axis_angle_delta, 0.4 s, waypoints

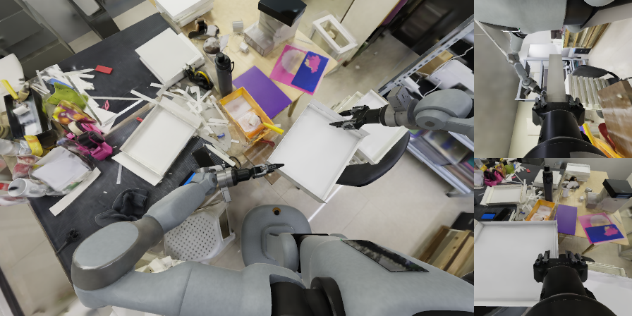R 534 -93 234, 35 41 -84, 80 -60 4, 49. L 330 147 232, 21 -98 0, 0 0 -100, 60. Camera 200 311 872, 25 0 -97, 1 -100 0

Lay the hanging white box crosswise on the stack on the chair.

right position: 0.0 0.0 -0.2; rotation: 0.55 0.40 -0.73 0.7; gripper: 0.0
left position: 0.0 0.0 0.0; rotation: 0.49 0.87 0.06 0.9; gripper: 2.0
